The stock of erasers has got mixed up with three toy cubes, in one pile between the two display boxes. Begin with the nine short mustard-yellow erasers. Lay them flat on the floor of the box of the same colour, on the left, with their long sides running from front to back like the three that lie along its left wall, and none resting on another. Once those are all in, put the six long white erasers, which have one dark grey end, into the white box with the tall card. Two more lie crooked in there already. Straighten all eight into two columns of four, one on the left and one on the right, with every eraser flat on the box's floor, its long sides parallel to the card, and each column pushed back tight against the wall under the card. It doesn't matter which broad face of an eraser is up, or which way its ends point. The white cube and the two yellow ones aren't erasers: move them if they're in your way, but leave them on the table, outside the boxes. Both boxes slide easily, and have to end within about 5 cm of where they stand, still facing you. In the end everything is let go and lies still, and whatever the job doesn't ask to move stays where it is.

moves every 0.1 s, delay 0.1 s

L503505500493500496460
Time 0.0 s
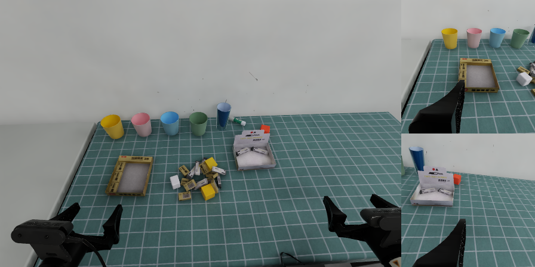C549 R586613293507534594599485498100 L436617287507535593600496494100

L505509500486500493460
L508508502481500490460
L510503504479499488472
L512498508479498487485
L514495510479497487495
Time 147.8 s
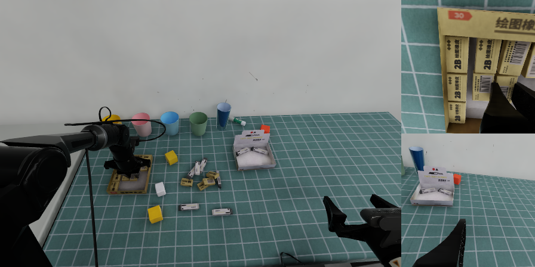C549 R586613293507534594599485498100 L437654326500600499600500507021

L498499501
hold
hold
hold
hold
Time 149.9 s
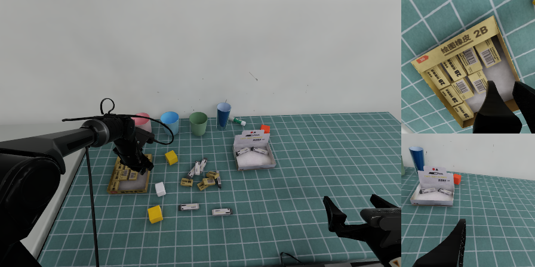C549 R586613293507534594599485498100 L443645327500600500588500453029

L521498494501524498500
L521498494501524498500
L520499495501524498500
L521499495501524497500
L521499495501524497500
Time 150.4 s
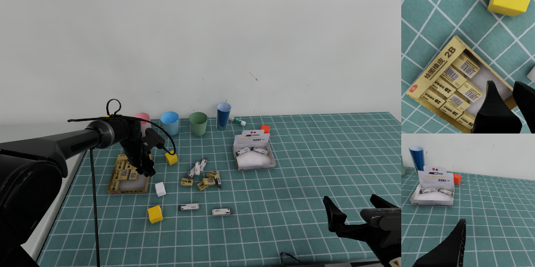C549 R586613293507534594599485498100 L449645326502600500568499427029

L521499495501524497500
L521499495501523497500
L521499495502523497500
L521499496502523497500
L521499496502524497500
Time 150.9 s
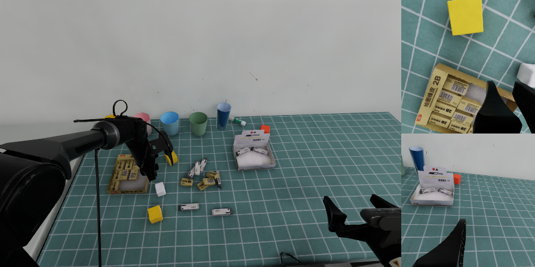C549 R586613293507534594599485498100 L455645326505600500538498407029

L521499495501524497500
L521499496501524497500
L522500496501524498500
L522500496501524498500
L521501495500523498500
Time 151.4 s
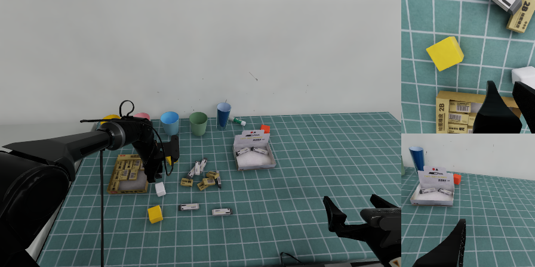C549 R586613293507534594599485498100 L461644326506600500509500400029

L526501494500518498500
L529501493499512498500
L530501492498507498500
L526501492498505498500
L522501493498504498500
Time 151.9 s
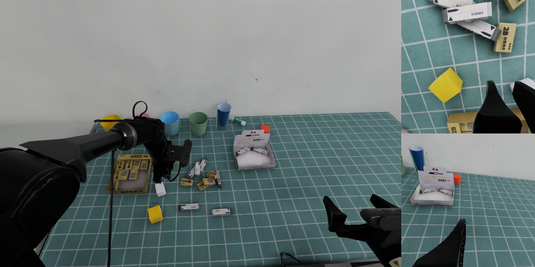C549 R586613293507534594599485498100 L470644326507600500487501401029

L518501493498502499500
L516501494498502499500
L515501494
L514501494
L511501494
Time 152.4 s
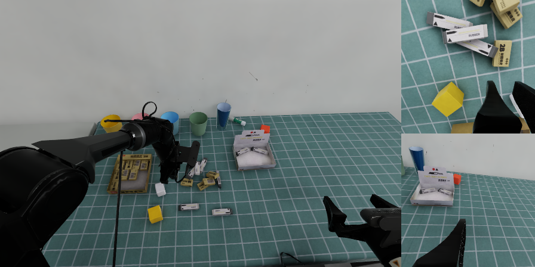C549 R586613293507534594599485498100 L475644326508600500483501401029

L510501494
L509501494
L508501495
L506501495
L505501495
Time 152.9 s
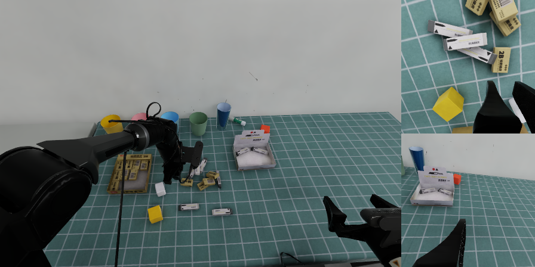C549 R586613293507534594599485498100 L477644325508600499483501401029

L504501495
L504501495
L504501496
L503501497
L502501498
hold
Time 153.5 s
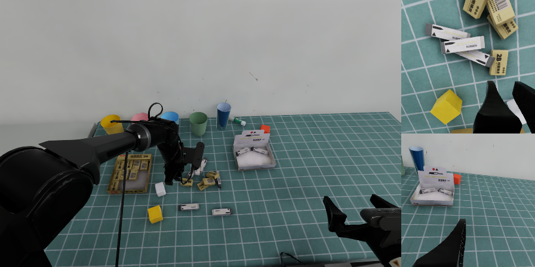C549 R586613293507534594599485498100 L478644324508600498483500401029

hold
hold
hold
L500503500500501500510
L500506500500501500510
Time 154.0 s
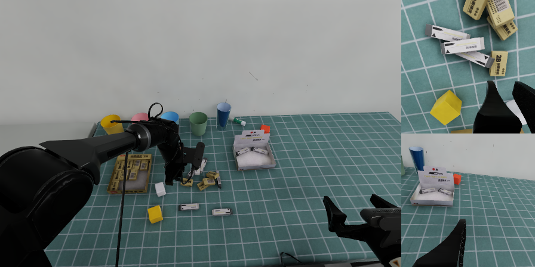C549 R586613293507534594599485498100 L478644324508600498484500401031

L501508500500501500505
L501509500
L501511499
L501511500
L501511500
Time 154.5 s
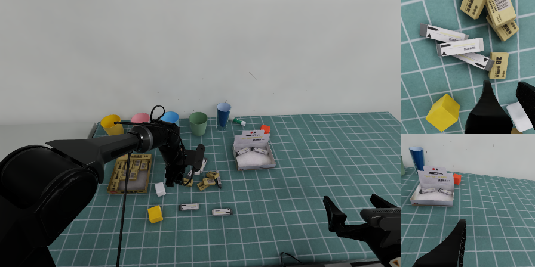C549 R586613293507534594599485498100 L479647323508600497484498401038

L501511500
L501511500
L501511500
L501510501
L501510501
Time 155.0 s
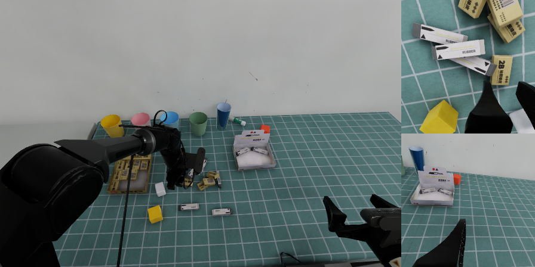C549 R586613293507534594599485498100 L479651323508600497484498401038

L500510500
L500511500
L500508500
L500505500
L500502500
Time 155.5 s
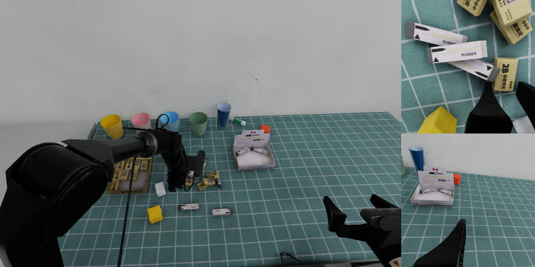C549 R586613293507534594599485498100 L479654323508600497484498401038

hold
hold
hold
hold
hold
hold
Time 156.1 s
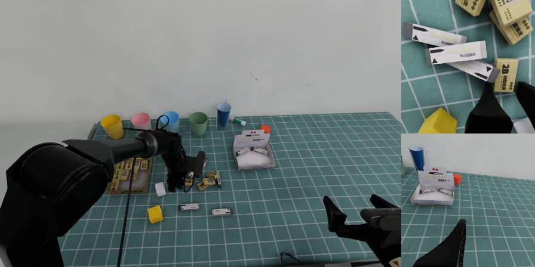C549 R586613293507534594599485498100 L479655323508600497483499401038

hold
hold
L500500501500499499477
L500500500500499499477
L500500500500499500488
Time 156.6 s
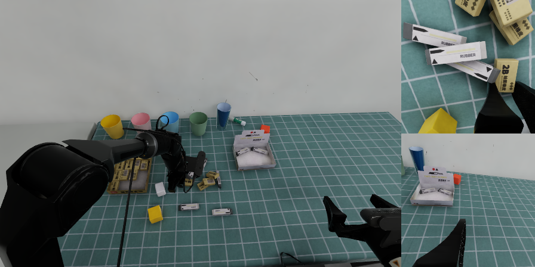C549 R586613293507534594599485498100 L479655323509600497483499401025

L499500501500500500493
L499500501500500500493
L499500501500500500493
L495490496
L490480492
L488476492500492500490
L488476494499485500490
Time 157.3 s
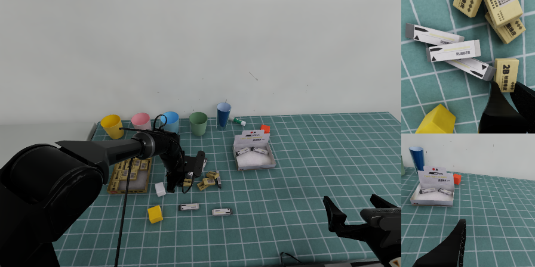C549 R586613293507534594599485498100 L479652322509600498483500401022

L488481497499479500504
L487485498498476500500
L487488499499476501500
L486489500499476501500
L485490501499476501500
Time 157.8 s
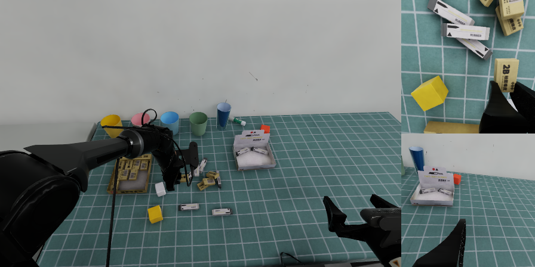C549 R586613293507534594599485498100 L476645321511599501511499401022

L484491501499476501500
L483493501499476501500
L483495501499476501500
L482497501499476501500
L481497502499477501500
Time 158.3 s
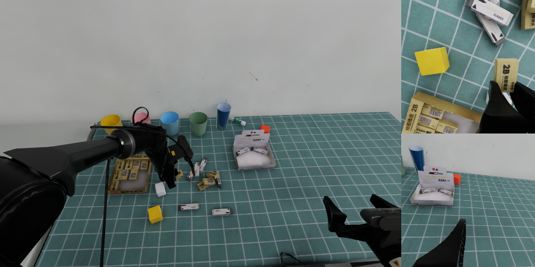C549 R586613293507534594599485498100 L471643320510599503543498410022

L481498502500477501500
L481498503500477501500
L482498504500476501500
L482497505501476501500
L482497505501476500500
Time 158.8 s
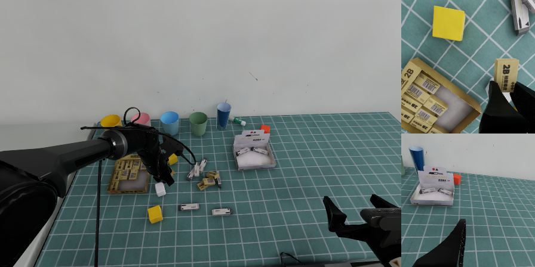C549 R586613293507534594599485498100 L465643319508600503569496428022

L481497505501476500500
L482497505502476500500
L482497505502476501500
L482497505502476501500
L481498505501476501500
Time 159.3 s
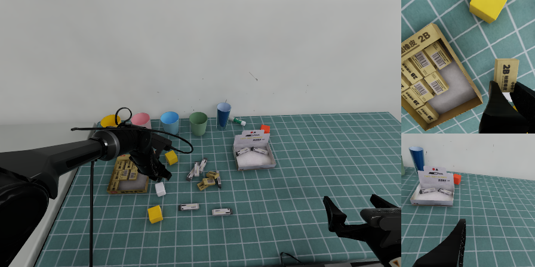C549 R586613293507534594599485498100 L458643319506600505590497458022

L481498505501477501500
L481498505501477501500
L482498504501477501500
L482499504501476501500
L481501504501481501500
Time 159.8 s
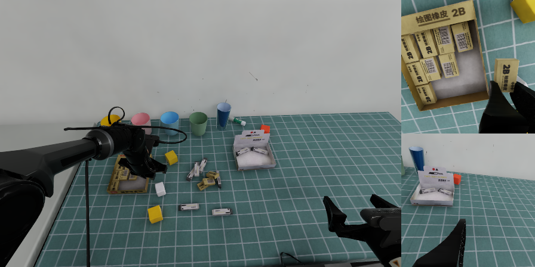C549 R586613293507534594599485498100 L453643320504600507599497489022

L482503503501487501500
L483504503501492501500
L486504504501495501500
L487504504501496501500
L488505504501496501500
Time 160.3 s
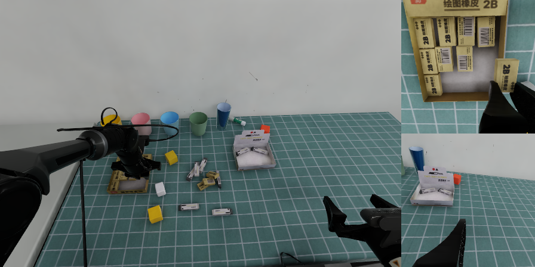C549 R586613293507534594599485498100 L448644320503600507600497501022

L488506503501496501500
L489506502501496501500
L491504502500497501500
L494503502
L495502502
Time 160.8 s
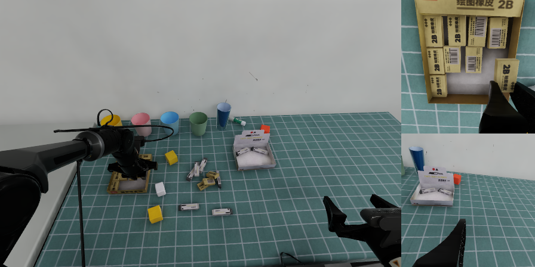C549 R586613293507534594599485498100 L445646320503600508600497505022

L496501502
L496500502
L497500502
L497500502
L498500502
L499499502
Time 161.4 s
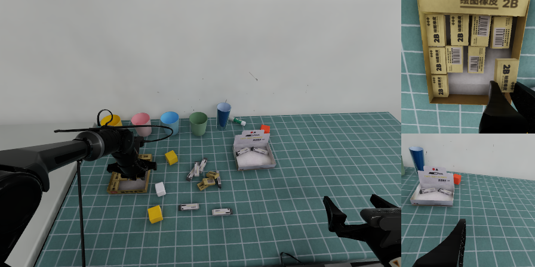C549 R586613293507534594599485498100 L445646320502600507600497506022

L500499502
L500499502
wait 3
L500503500
L500506500501501500500
L500508501
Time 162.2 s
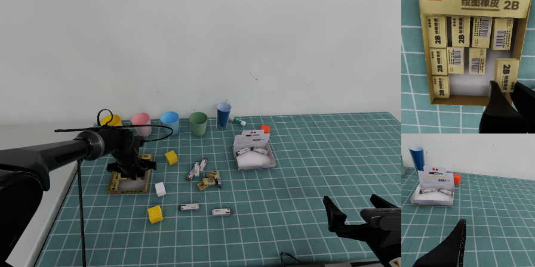C549 R586613293507534594599485498100 L445647321502600508600498506022

L500510500
L499512497
L499512496500502500500
L499512496
L499512497
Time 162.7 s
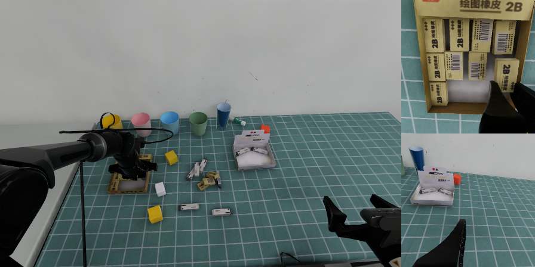C549 R586613293507534594599485498100 L445650322502600510600497506022

L499512497
L499511497500502501500
L498508499
L497506502
L497504502
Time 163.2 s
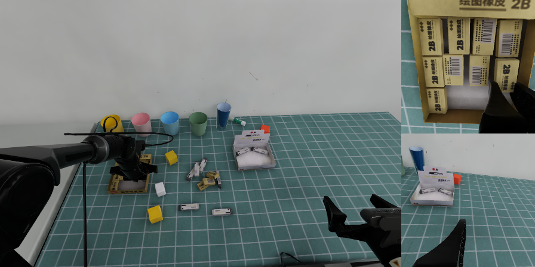C549 R586613293507534594599485498100 L444653322502599510600498505022

L497502503
L497501505
L498500504
L499500502
hold
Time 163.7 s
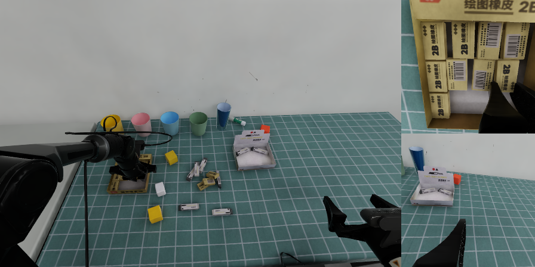C549 R586613293507534594599485498100 L443654323501600510600498505022

hold
hold
L501500500500501499514
L501500500500501499507
L501488499
L502476498
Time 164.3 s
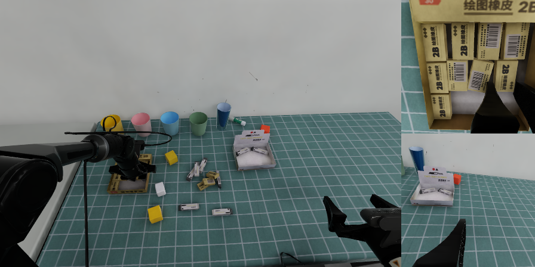C549 R586613293507534594599485498100 L442654324501599510600498503029

L509469498499504497500
L517467497498509495500
L528476497496513493500
L535484497496515492500
L544491497496517491500
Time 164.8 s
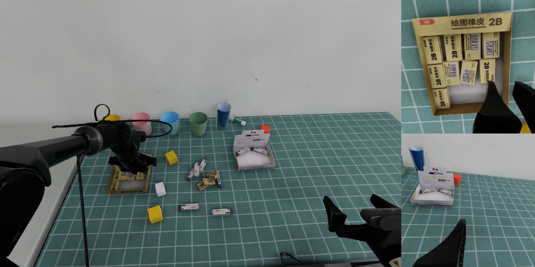C549 R586613293507534594599485498100 L447644325507599509600493494029

L548496497495518490500
L540500496495515492500
L540500496495515492500
L543500496495516492500
L538500496496514493500
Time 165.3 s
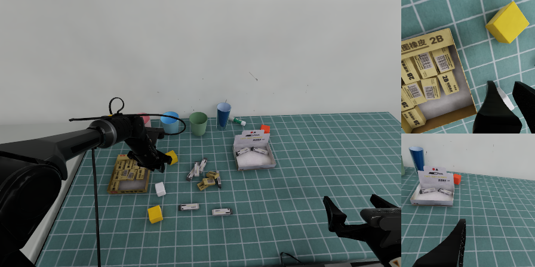C549 R586613293507534594599485498100 L464642327521598502594481472029

L540499496495515492500
L543499496495516491500
L538499495495514492500
L540499494495515492500
L543498495495516492500
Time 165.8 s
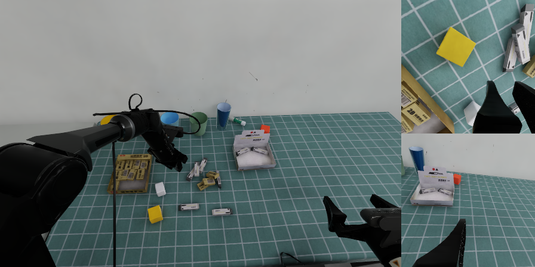C549 R586613293507534594599485498100 L477642328530595494585471457029

L538498495496514493500
L540498494496512493500
L538498494496510494500
L537498495496509495500
L533498494496508496500
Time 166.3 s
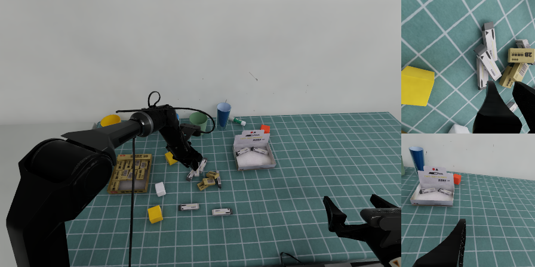C549 R586613293507534594599485498100 L491642329536592486574462445029

L528499493497506497500
L523498493497504498500
L519498494498502499500
L516498494
L514499494
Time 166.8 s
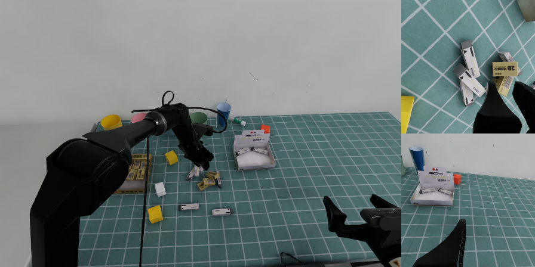C549 R586613293507534594599485498100 L499642330537591483570460441029

L513499494
L513499494
L513498493
L510499493
L507499493
